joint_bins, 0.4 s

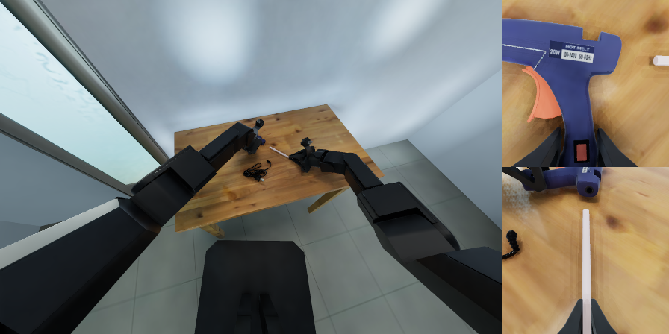R joints -24 22 20 -54 -9 51 6, 606 -155 17, 46 72 -52, 84 -55 -1, 6. L joints 39 -6 -48 55 31 -1 -60, 649 23 24, 30 -21 -93, -57 -82 0, 27. Torso joints 52. Base. Camera 218 25 585, 51 1 -86, 1 -100 0

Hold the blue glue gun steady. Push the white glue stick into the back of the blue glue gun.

125 125 130 132 130 127 127 0 128 128 128 125 128 127 130 0 128 128 128 128
